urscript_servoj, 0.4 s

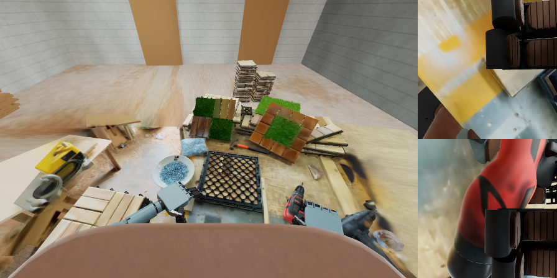R joints 86 -63 16 86 -74 -98 -72, 271 -428 22, -8 -9 -99, -61 79 -2, 44, tips -71 -72 109, -82 -129 117, -58 -138 114, -14 -79 54, 5 -92 52. L joints -62 -109 -97 103 -70 -56 -82, 297 92 44, -26 2 -97, 88 -41 -24, 116, tips -78 56 118, -105 187 106, -79 196 103, -12 82 61, 8 92 53. Torso joints 184. Base. Camera 56 0 711, 73 0 -68, 0 -100 1
servoj([1.5012, -1.0929, 0.2750, 1.4960, -1.2854, -1.7039, -1.2586]) # right
rq_move(177) # right
set_thumb([-0.071, -0.072, 0.109]) # right
set_index([-0.082, -0.129, 0.117]) # right
set_middle([-0.058, -0.138, 0.114]) # right
set_ring([-0.014, -0.079, 0.054]) # right
set_little([0.005, -0.092, 0.052]) # right
servoj([-1.0749, -1.9026, -1.6990, 1.7982, -1.2166, -0.9725, -1.4271]) # left
rq_move(54) # left
set_thumb([-0.078, 0.056, 0.118]) # left
set_index([-0.105, 0.187, 0.106]) # left
set_middle([-0.079, 0.196, 0.103]) # left
set_ring([-0.012, 0.082, 0.061]) # left
set_little([0.008, 0.092, 0.053]) # left
set_torso([0.184])
set_base([0.000, 0.000, 0.0000])

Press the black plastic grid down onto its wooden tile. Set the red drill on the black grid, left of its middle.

servoj([1.4947, -1.0670, 0.2921, 1.6630, -1.3031, -1.7264, -1.4051]) # right
rq_move(211) # right
set_ring([-0.014, -0.079, 0.055]) # right
set_little([0.005, -0.092, 0.053]) # right
servoj([-1.0730, -1.8991, -1.6991, 1.7958, -1.2198, -0.9731, -1.4220]) # left
rq_move(47) # left
set_thumb([-0.078, 0.057, 0.118]) # left
set_index([-0.105, 0.186, 0.106]) # left
set_base([0.000, 0.000, 0.0003])
